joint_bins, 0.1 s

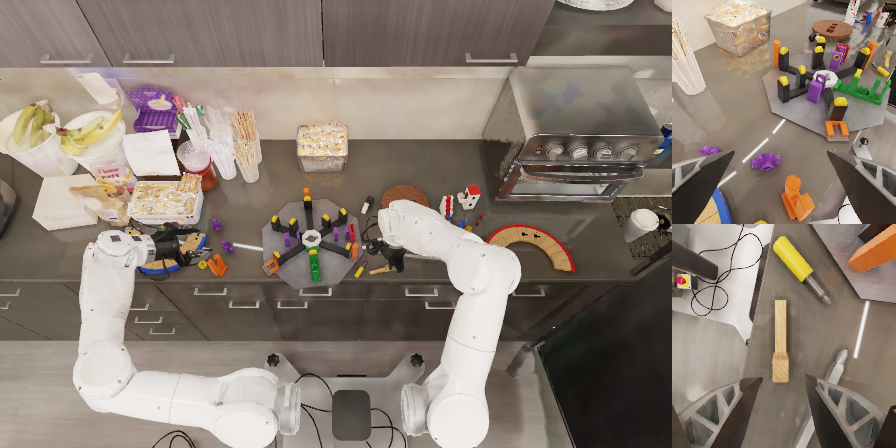R joints -143 76 117 -86 62 13 51, 460 -132 49, 0 0 -100, 97 24 0, 33. L joints 121 11 -110 -71 -68 7 -66, 468 422 174, 50 -61 -62, -78 -62 -1, 77. Camera -111 26 1234, 51 1 -86, 1 -100 -1

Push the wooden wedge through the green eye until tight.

126 128 128 129 128 128 127 105 128 128 128 128 128 128 128 255
